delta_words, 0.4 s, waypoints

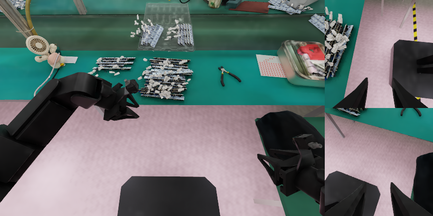R 289 419 87, -23 71 67, 94 0 33, 38. L -94 417 231, 63 77 5, 8 0 -100, 38. Base. Camera 544, -1 87 50, 100 1 0

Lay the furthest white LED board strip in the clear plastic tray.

R down 1 tipnear 1 open 1 L right 0 tipaway 0 open 1 B520500500
